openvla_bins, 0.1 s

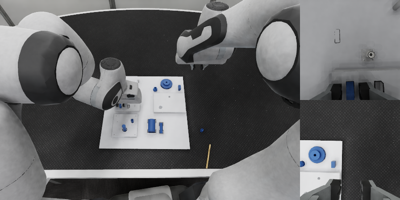R 206 -142 829, 0 52 86, 100 1 0, 25. L -138 20 896, -1 51 86, 100 1 1, 21. Camera 809, 0 -51 -86

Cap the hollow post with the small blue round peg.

128 128 128 128 128 128 86 128 128 128 128 128 128 71
